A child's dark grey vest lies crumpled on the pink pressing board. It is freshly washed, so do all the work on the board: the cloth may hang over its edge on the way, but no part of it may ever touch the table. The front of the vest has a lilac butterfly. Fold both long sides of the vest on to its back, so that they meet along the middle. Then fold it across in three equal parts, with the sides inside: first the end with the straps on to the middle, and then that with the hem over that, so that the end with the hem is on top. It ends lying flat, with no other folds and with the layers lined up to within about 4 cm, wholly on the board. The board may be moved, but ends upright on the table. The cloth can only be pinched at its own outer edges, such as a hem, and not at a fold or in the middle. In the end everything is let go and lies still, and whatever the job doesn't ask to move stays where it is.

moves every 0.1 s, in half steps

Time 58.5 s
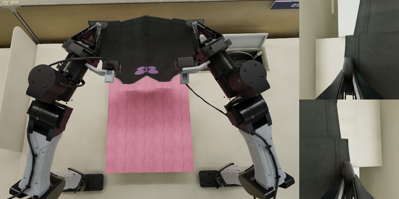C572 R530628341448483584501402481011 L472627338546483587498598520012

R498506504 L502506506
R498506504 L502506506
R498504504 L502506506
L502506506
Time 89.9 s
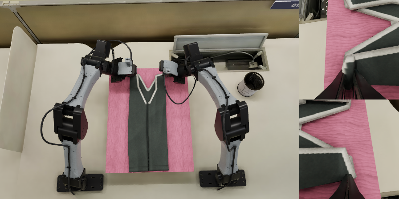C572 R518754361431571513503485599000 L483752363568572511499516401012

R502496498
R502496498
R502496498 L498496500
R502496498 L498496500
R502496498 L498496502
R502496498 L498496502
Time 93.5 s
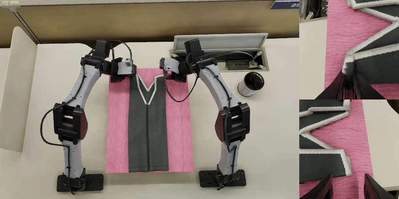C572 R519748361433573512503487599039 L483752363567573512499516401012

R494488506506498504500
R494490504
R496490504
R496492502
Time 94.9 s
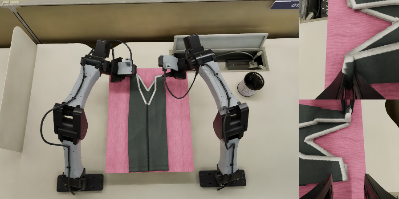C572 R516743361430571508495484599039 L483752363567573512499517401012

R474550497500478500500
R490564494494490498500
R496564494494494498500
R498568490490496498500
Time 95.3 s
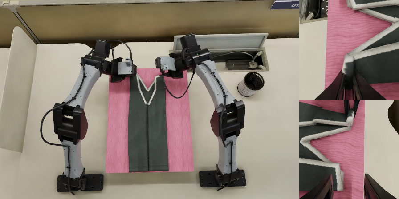C572 R514745362429570506488480597039 L483752363568573512499517401012

R501570486486498495500
R501560488486498495500
R503554488486500495500
R501552488486500495500
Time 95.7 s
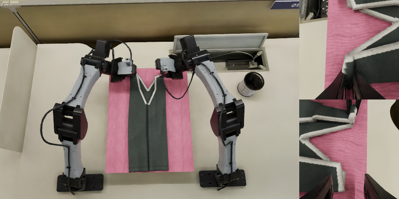C572 R514747362429570506488480597039 L483752363568573512499517401012

R503550488486500495500
R501548488488500495500
R501548488488500495500
R500542490488500497500
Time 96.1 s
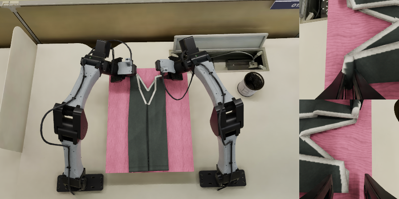C572 R514751361429571504488483598039 L483752363568573512499517401012

R500526494492500498500
R502516496
R502516496
R502516498
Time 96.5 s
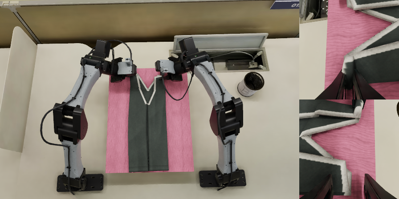C572 R514751361429570502487484598039 L483752363568573512499517401012

R504516498
R504514500
R504514500
R504514500
R504512500498502496461
R504512500498500496461
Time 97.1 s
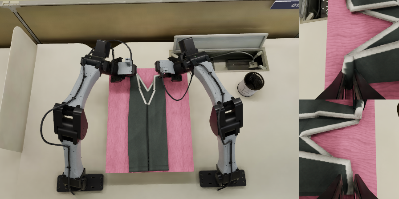C572 R513752361429570502487484598014 L483752363568573512499517401012

R504510500498502496485
R504508500500500498490
R502506500498500498490
R504508496498500498490
R502506500
R502506498
R504508498
R504508498
R504506498
R504506498
R504506498
R502506498
R508466494520506501490 L500460492522498499490
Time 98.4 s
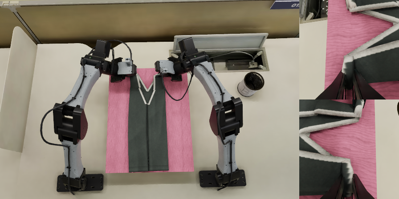C572 R513752361428570503487482598012 L483752363568572513499518402012

R512426491542512506490 L501420484544498498490
R519390481556516505490 L498386466558496499490
R519356477564518507490 L502364456564496499490
R514326467570514511490 L503376442560498501490
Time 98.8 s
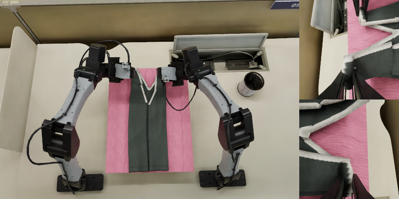C572 R516746359430566526493457590012 L483732360570561537501551414012

R508312454571510513490 L501402434554496503490
R505326434570504511490 L497426426552494506490
R506344422568502511490 L498436416552494506490
R506372406564500509490 L497452404550494508490
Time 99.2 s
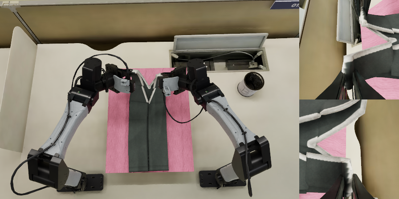C572 R516728349429551548497430571012 L485716348571545554501576435011

R507386396564500507490 L495466398548494508490
R507408386560500507490 L493490392544492508490
R509424384558500507490 L493508390540492508490
R513448387552502506490 L491530391534490508490
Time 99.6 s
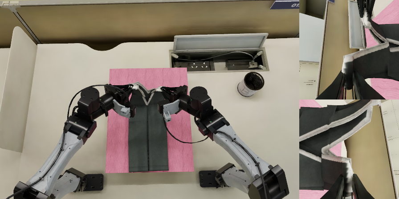C572 R515722329427536558497413549012 L486710328572529563500591458011

R515464391546502506490 L491544395530490507490
R515484397540504506490 L489562403524488507490
R515494403536504506490 L486574409518486505490
R516512415526506507490 L486588421510486504490
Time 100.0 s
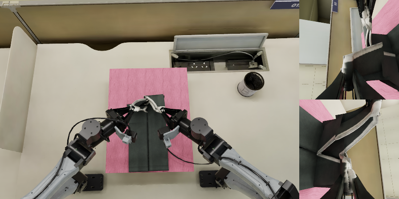C572 R515728310426527561495406534012 L488717309573520566499596472011

R518526425518508507490 L483600431504486504490
R517542437506508508490 L483610443494486506490
R515548445500508510490 L482618447488484505490
R511514471499508514490 L483582471488484501490
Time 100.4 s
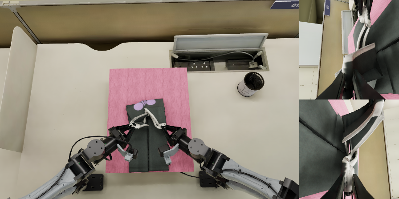C572 R516743298427530562490406534012 L488732297572522565496596471011

R508478490501506516490 L480548493492484500490
R502450502505506520490 L482520505496486498490
R498444502505502520490 L486518503496490498490
R496448500505500518490 L488520499496492500490
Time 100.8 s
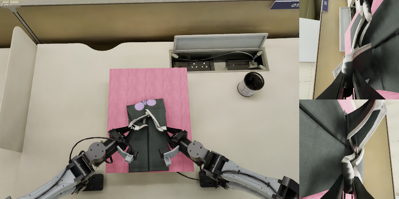C572 R517744297429530564492407535012 L487734297570523568498595470011

R496448500505498518490 L490522500496494500490
R496456500505498514490 L492518500
R496466500504498510490 L494510502
R494476502502498506490 L498504500
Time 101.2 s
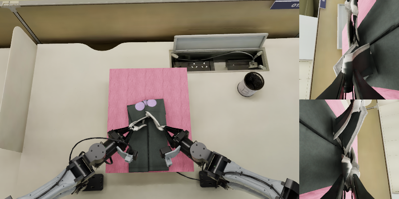C572 R518741297428525565497406533012 L486737297568524569499595468011

R494480502
R494484500
R496490500
hold
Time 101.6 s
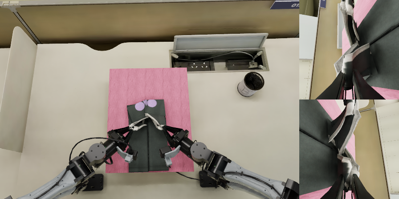C572 R517738297427523564499405533012 L486737297568524569499595468011

hold
hold
hold
hold
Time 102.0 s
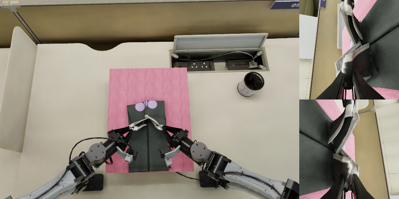C572 R517738297426523564499406533012 L486737297568524569499595468011

hold
hold
hold
hold
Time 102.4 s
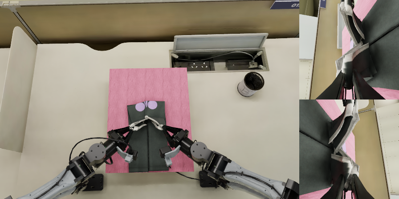C572 R517738297427523564498406533012 L486737297568524569499595468011

hold
hold
R500500500502500500520 L500500500500500500520
R500502500500500500520 L500500500500500500520
R500502500500500500515 L500500500500500500514
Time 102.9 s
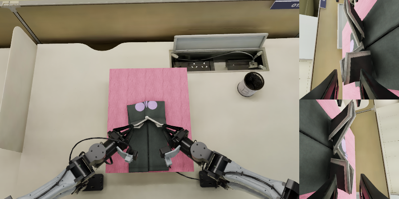C572 R517738297427523564498406533030 L486737297568524569499595468030

hold
hold
hold
R505492480482502499500 L495490482482498499500
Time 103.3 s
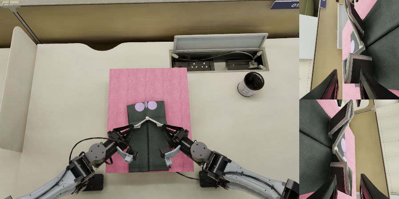C572 R517739297427526563497406534030 L486738296568526568497594466030

R510480462464502498500 L492480464464498500500
R510456450454504506500 L494446454456496492500
R506440450451508514500 L500412460457490482500
R497464430437502519510 L489410514443496473471
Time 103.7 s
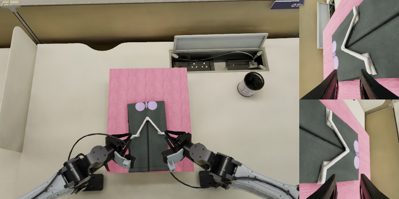C572 R519735289428543555492417556033 L483736288566546559493582444020

R488488409423494524510 L479416567431504467471
R481508397411492528505 L494434596418514464491
R477518393403490527500 L526454583412530460500
R477530397397492525500 L554470581412532458500
